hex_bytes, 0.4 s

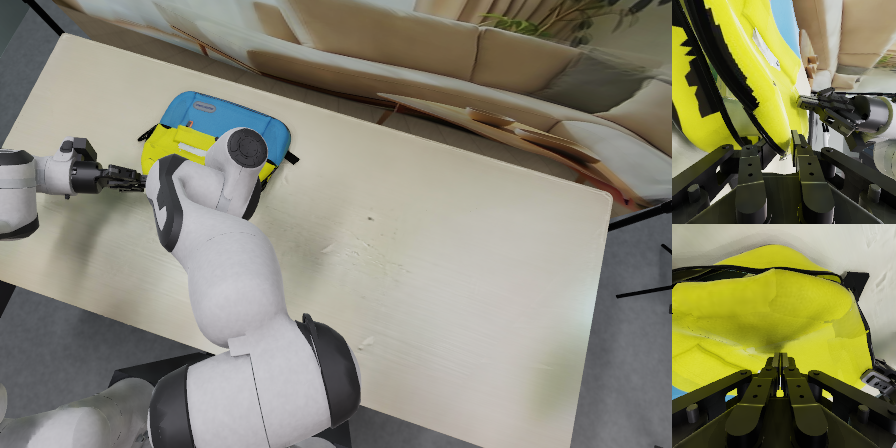R -294 907 351, -45 87 21, -80 -29 -52, 1. L -444 909 329, 96 28 3, 28 -96 1, 14. Camera 1003, 0 97 24, 100 0 0

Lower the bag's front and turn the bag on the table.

806802803800800800FF48038007FB80080080071C
